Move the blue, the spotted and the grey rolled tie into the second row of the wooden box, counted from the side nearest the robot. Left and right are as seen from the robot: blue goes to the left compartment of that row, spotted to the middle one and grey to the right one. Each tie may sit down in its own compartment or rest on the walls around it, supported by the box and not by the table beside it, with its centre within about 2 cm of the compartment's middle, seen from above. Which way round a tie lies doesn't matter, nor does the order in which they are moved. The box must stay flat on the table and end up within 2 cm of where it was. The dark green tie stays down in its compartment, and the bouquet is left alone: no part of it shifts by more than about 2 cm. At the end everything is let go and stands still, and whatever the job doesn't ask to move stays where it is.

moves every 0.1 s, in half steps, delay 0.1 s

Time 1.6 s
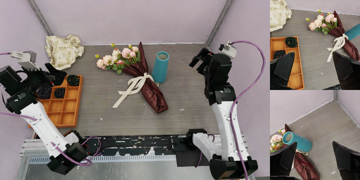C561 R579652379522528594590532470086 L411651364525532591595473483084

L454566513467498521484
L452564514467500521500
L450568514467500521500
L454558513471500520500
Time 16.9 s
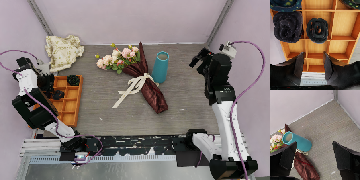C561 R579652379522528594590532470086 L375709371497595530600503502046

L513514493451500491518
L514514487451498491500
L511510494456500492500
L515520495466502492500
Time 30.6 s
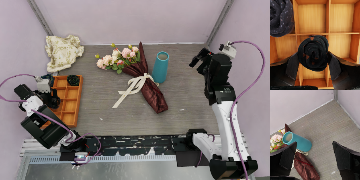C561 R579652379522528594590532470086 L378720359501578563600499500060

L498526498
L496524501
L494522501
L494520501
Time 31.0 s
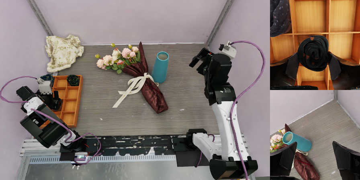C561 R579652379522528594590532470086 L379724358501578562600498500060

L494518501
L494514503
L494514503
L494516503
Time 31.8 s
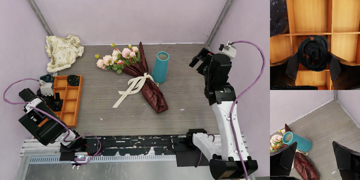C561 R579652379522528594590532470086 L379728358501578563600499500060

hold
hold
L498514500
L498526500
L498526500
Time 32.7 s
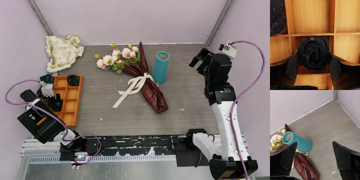C561 R579652379522528594590532470086 L378731359501578563600499500061

hold
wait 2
L500458498
L500414498
L496372501
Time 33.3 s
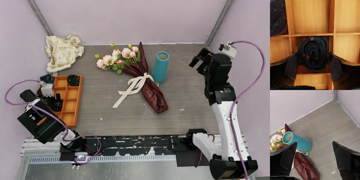C561 R579652379522528594590532470086 L378730359501578563600499500064

L494346503
L484382513484502503505
L478430521467504507505
L486478511464502503500
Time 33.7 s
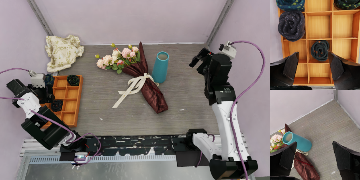C561 R579652379522528594590532470086 L373707363497575566600505500068

L477504517457502508506
L462506516454500515506
L455496521461500520505
L449492528462502524506
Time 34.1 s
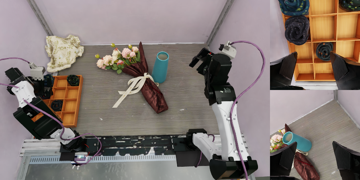C561 R579652379522528594590532470086 L369707369497584554600507496075

L454494517463502521506
L452490518463502521500
L462492512469502518500
L476502501474500515500
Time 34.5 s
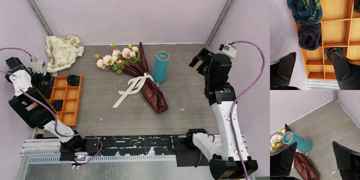C561 R579652379522528594590532470086 L362706376491589544599514492080

L484510493478500512500
L487512494482500510500
L487510498485500509500
L486508503487500509500
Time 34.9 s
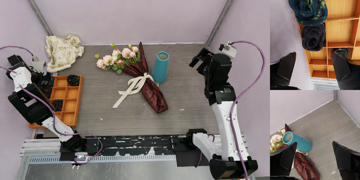C561 R579652379522528594590532470086 L359709376488592538598516490080

L487504505490500510500
L485502509492500510500
L485500509492500512500
L486494511494500511500
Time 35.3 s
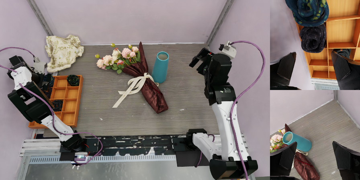C561 R579652379522528594590532470086 L359712376489593534598516489080

L485490509496500511500
L487488509496500511500
L489486508496498511500
L489486506496498511500
L489486506496498509500
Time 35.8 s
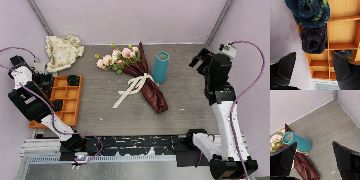C561 R579652379522528594590532470086 L358713377488593534598517489080

L489486506498498509500
L489486506498498509500
L491488506496498509500
L491488506496498509500
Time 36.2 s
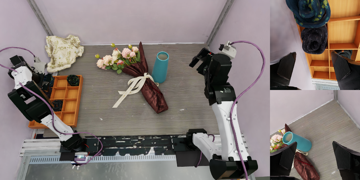C561 R579652379522528594590532470086 L358713377488593534598517489080

L491488506496498509500
L491488506498498509500
L491488506498500509500
L493490504497500507500
L494492501497498507500
L494492503497498507500
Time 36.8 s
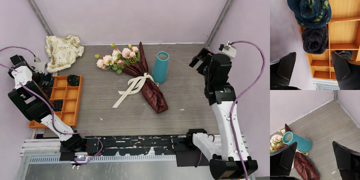C561 R579652379522528594590532470086 L358712377487593534598518489080

L494492503497498505500
L494492503
L494492503
L496492501
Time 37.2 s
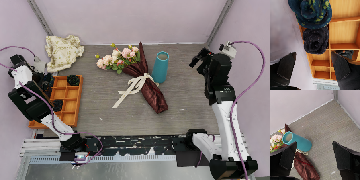C561 R579652379522528594590532470086 L357712377486593534598519489080

L496494501
L498494498
L500496498
hold
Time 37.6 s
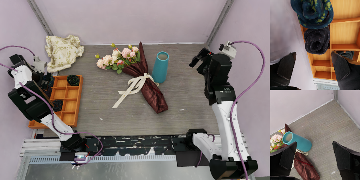C561 R579652379522528594590532470086 L357711378485593534597520489080

hold
L501516496
L501532494
L501544494
L502552491
L501548494
L499538496
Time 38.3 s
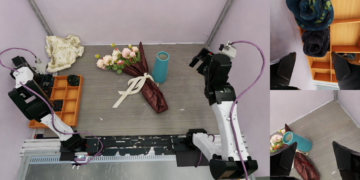C561 R579652379522528594590532470086 L357716377485593533597519489080

L498528498
L499526496
L501528494
L502532491
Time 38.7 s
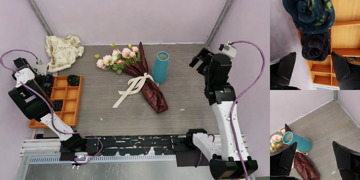C561 R579652379522528594590532470086 L357718378485593534597520489080

L502534491
L500530492
L500524492
L500516492
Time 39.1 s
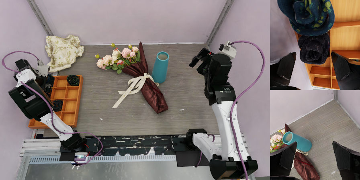C561 R579652379522528594590532470086 L357721378485593533597520489080

L500512492
L502512489
L502512489
L502512489
L502512489
L502512489
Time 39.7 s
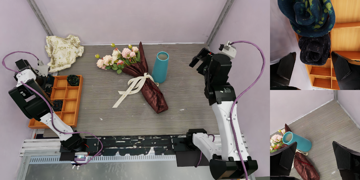C561 R579652379522528594590532470086 L357721378485593534597520489080

L502510489
L501506494
hold
hold
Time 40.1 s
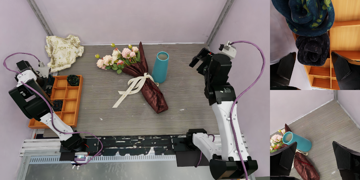C561 R579652379522528594590532470086 L357723377485593532597520489080

hold
hold
L500500498500500500460
L500500498500500500460
L500500498500500502460
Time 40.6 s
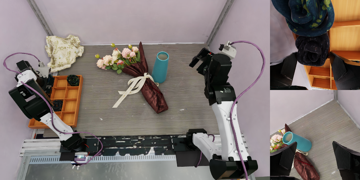C561 R579652379522528594590532470086 L357723377484593532597520489070

L500498498500500500460
L500498498500500500460
L500498498500500500460
L493480507505500503490
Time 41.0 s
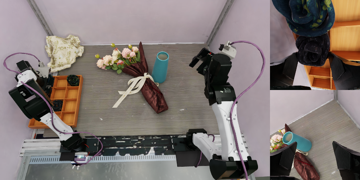C561 R579652379522528594590532470086 L357723377484593532597520489067

L485462517510500508490
L487436517510500508490
L487410517510500508490
L490394512510500508490
L497388507510500508490
L499408504511500506490
L499426504511500506490
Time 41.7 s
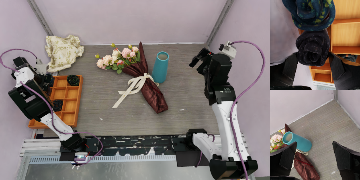C561 R579652379522528594590532470086 L356716377483593532597521489067

L497446507509500504490
L499460506507500503490
L497462507507500505490
L498462509507500505490
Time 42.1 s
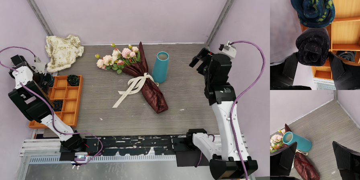C561 R579652379522528594590532470086 L356712377483593533597522489067

L497462507507500505490
L498462509507500505490
L497462507507500505490
L498462509507500505490
L497462507507500505490
L497462507507500505490
L498462509509500504490
L498462509507500505490
L498462509507500505490
L497462507507500505490
L498462509507500505490
L498462509509500504490
L498462509507500505490
L497462507507500505490
L498462509507500505490
L497462507507500505490
L497462507507500505490
L498462509507500505490
L498462509507500505490
L524452495507502503490
L549444482507504503490
L564440475506506501490
L583448465504508499490
L586466459501506496490
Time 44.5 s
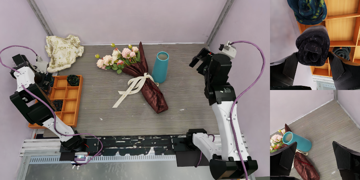C561 R579652379522528594590532470086 L362708375482592535596523487067

L592486451499504494490
L572492461497502494490
L570490464499502494490
L570488464499502496490
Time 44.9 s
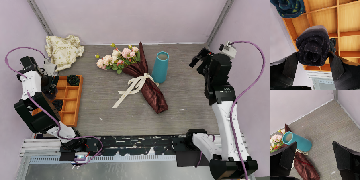C561 R579652379522528594590532470086 L373706370486593535596522482067

L585494455499502496490
L568490462
L566488465499500496490
L559492466499498496490
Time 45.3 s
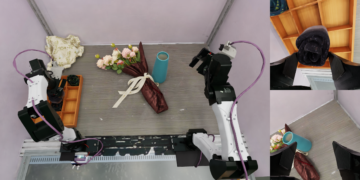C561 R579652379522528594590532470086 L385706365488593535595520478067

L564500461497500494490
L564498461497500494490
L549494468
L534502475498496498490
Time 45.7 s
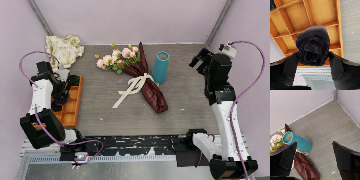C561 R579652379522528594590532470086 L393707361490593535595519476067

L522510479
L517514480
L514512487500496498490
L511508494
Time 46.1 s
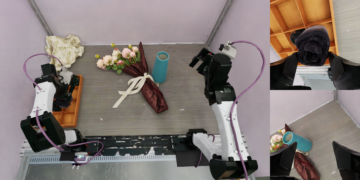C561 R579652379522528594590532470086 L397709358491594532595517475067

L510506498
L510504500
L509500502506498501490
L505494505506498501490
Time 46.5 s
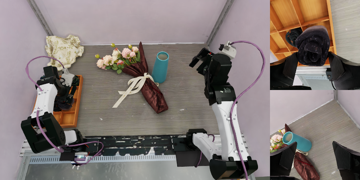C561 R579652379522528594590532470086 L398712357492595531595516475067

L502490508506498501490
L501490506506498501490
L501490506
L501490504
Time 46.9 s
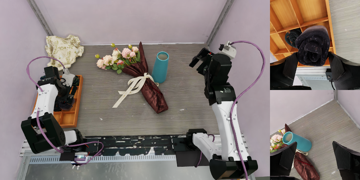C561 R579652379522528594590532470086 L399712357492594532595517475067

L501490504
L501490504
L501490504
L501490504
L501492504
L503494504
L500496502
hold
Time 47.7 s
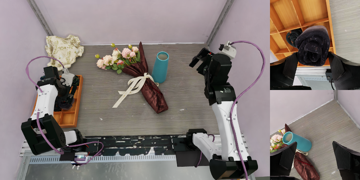C561 R579652379522528594590532470086 L399711357491594534596517476067

hold
L500508502
L500518502
L502526502
L502528500
L500526502
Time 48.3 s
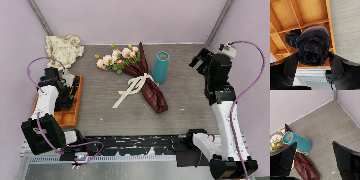C561 R579652379522528594590532470086 L399713357491594534596517476067

L499524506
L499524506
L499524504
L501522504
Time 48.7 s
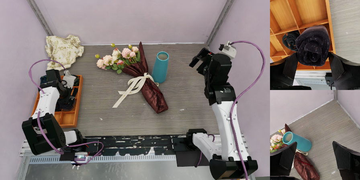C561 R579652379522528594590532470086 L399716357491593534596518476067

L501522504
L500524502
L500524502
L500520502
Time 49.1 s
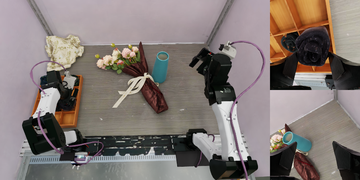C561 R579652379522528594590532470086 L399719357491593535596518477067

L500512502
L500510502
L500508502
L500508500
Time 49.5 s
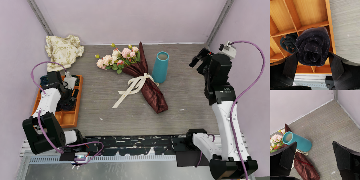C561 R579652379522528594590532470086 L399720357491593535596518477067

L502508500
L502510500
L502508500
L502508500
L502508500
L502510500
L502508500
L502508500
L500506500
L500506500
L500506498
L500506498
L500506498
L502506498
L502506498
L500506498
L500506498
L500506500
L500504500
L500504500
L500504498
hold
L500514500
L500524500
L502524498
